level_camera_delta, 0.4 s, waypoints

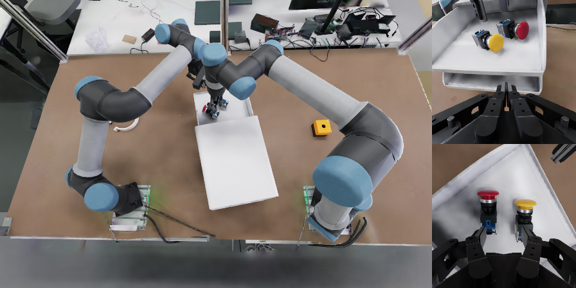R -28 739 449, 0 100 0, 42 0 91, 54. L -104 802 599, 35 56 -75, -93 12 -34, 1. Camera 1033, -4 95 32, 100 5 0

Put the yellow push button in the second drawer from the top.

R525498531500500500504 L500500500500500500499
